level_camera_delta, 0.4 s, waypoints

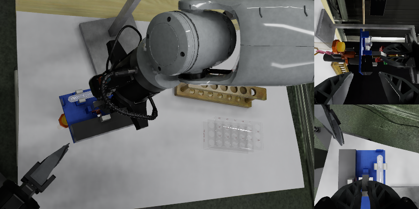R 155 650 184, -23 97 -9, -35 1 94, 10. L 94 701 95, 63 0 78, 0 -100 0, 41. Camera 924, 35 90 26, 93 -37 0

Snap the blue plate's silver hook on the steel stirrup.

R500500500500500500490 L500500500500500500501
